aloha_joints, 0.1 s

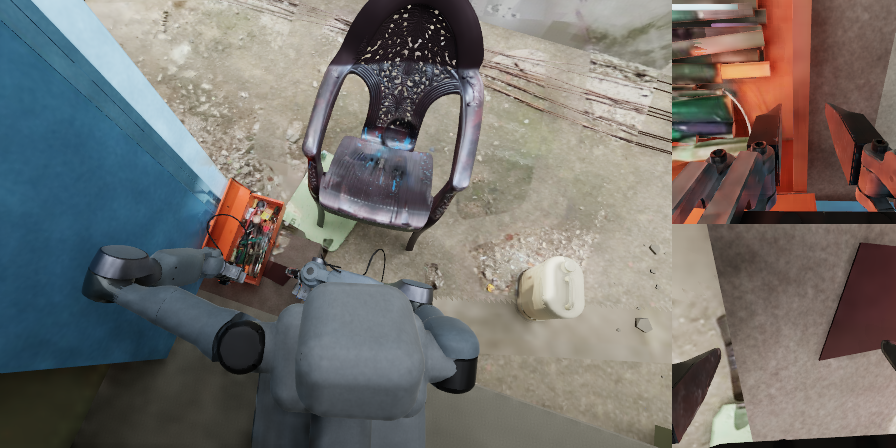R joints -40 88 -53 71 -66 -3 -56, 237 200 -186, 9 30 -95, 30 90 31, 101. L joints 154 20 -51 -94 -7 8 21, 216 461 -118, -3 0 -100, -97 23 3, 28. Camera 55 28 1239, 29 2 -96, 5 -100 0
[2.682, 0.354, -0.891, -1.648, -0.125, 0.133, 0.361, 0.28, -0.700, 1.542, -0.921, 1.243, -1.159, -0.048, -0.979, 1.00]

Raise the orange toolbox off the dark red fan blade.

[2.761, 0.402, -0.918, -1.599, -0.160, 0.125, 0.321, 0.27, -0.689, 1.552, -0.948, 1.210, -1.148, -0.053, -0.955, 1.00]
